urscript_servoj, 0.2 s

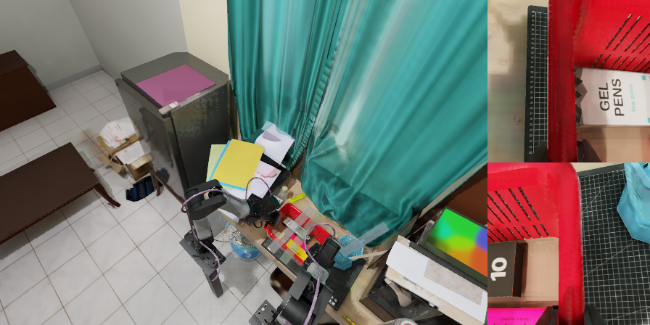R joints 6 86 30 6 -6 15, 339 -168 192, 63 17 -76, -3 -97 -24, 11. L joints -26 91 33 9 -6 -30, 336 74 192, 64 -20 -75, 0 -97 26, 10. Camera -160 -187 1264, 45 44 -78, 69 -72 0
servoj([0.0981, 1.4999, 0.5175, 0.1100, -0.1078, 0.2569]) # right
rq_move(223) # right
servoj([-0.4617, 1.5883, 0.5843, 0.1567, -0.1024, -0.5186]) # left
rq_move(226) # left

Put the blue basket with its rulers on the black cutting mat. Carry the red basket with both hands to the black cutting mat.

servoj([0.0878, 1.6998, 0.4417, 0.4771, -0.1316, 0.2160]) # right
rq_move(255) # right
servoj([-0.4892, 1.7578, 0.5275, 0.4287, -0.1971, -0.5386]) # left
rq_move(255) # left
